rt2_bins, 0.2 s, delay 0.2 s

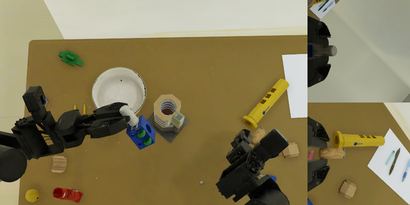R 312 -316 80, 45 -42 -78, -78 -61 -12, 21. L 367 29 301, 8 -96 26, -72 12 68, 22. Camera 154 -16 1156, 27 -3 -96, -10 -100 0

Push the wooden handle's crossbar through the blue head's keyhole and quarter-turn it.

0 123 140 136 143 120 151 255 128 128 128 128 128 128 255
